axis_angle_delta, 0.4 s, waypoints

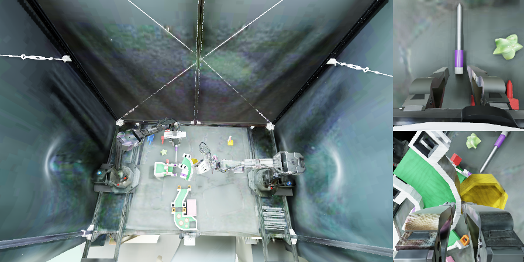R 48 7 179, 15 76 -64, 57 -59 -57, 6. L 244 137 46, -29 -3 -96, -6 100 -1, 30. Camera -234 9 1226, 45 -1 -90, 2 -100 2

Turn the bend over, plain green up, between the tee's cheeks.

right position: -0.1 1.1 -0.9; rotation: -0.32 0.63 -0.71 17.1; gripper: 0.0
left rotation: 0.36 -0.26 -0.89 0.1; gripper: 3.0
